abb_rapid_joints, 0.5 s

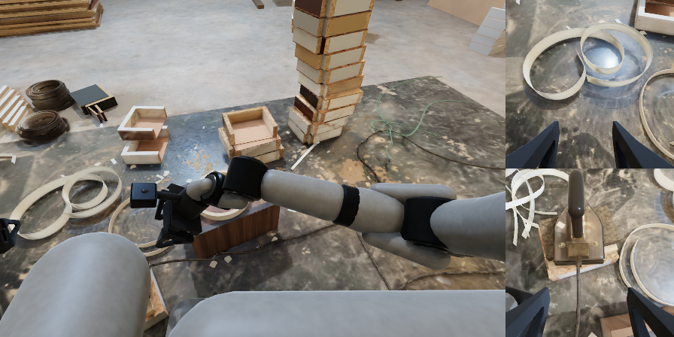R joints -30 7 -68 -105 1 44 -41, 337 258 270, -16 70 -69, 96 26 4, 64. L joints 26 33 59 -103 21 40 -40, 369 637 234, 78 23 -58, 28 -96 0, 44. Torso joints 23. Base. Camera 65 61 740, 69 0 -72, 0 -100 -1
T_ROB_R: MoveAbsJ [-30.1,6.6,-68.2,-104.5,1.2,43.8,-41.0], vmax, fine, tool0;
T_ROB_R: g_MoveTo 64.5;
T_ROB_L: MoveAbsJ [26.0,33.4,59.5,-102.8,20.5,40.1,-39.8], vmax, fine, tool0;
T_ROB_L: g_MoveTo 43.6;
Set_torso [22.7];
Set_base [0.0,0.0,0.0];

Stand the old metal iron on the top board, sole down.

T_ROB_R: MoveAbsJ [-30.1,8.8,-67.4,-105.8,1.6,42.9,-41.5], vmax, fine, tool0;
T_ROB_L: g_MoveTo 44.6;
